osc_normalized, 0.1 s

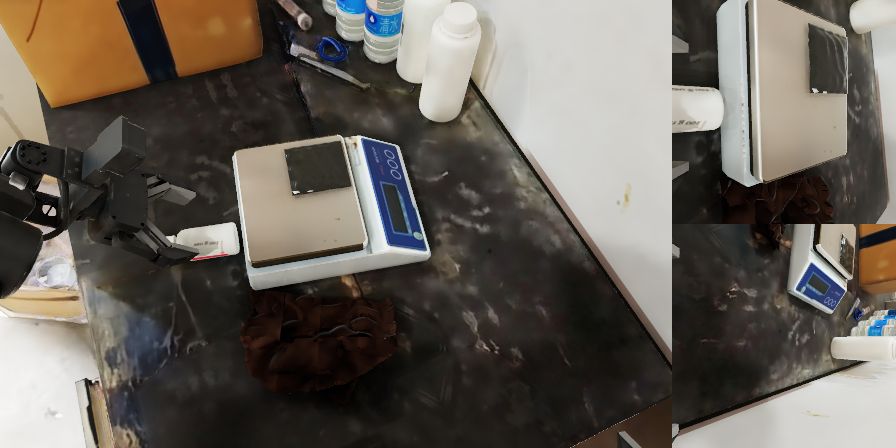R 260 -330 134, 79 21 -57, 26 -97 1, 107. L 550 153 67, 5 -72 -69, -100 -6 0, 78. Camera 154 0 742, 49 -4 -87, -9 -100 0

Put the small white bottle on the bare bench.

[0.000, 0.000, 0.000, 0.000, 0.000, 0.000, -1.00, 0.001, -0.007, -0.044, 0.000, 0.000, 0.000, -0.47]
